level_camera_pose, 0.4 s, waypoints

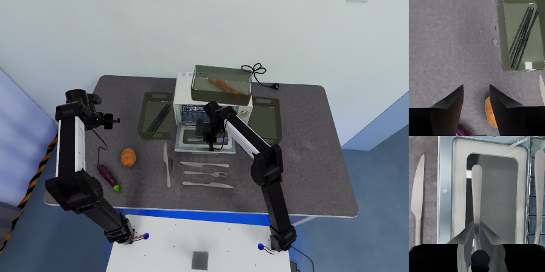R 24 864 510, -32 94 11, 2 -11 99, 8. L -391 735 503, 2 88 47, 100 0 -4, 34. Camera 939, 2 85 52, 100 -2 0
R506716377468594511502489599008 L402684376502588547600500496034

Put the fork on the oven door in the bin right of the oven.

R506711374467594511503489599000 L402684376502588547600500496035
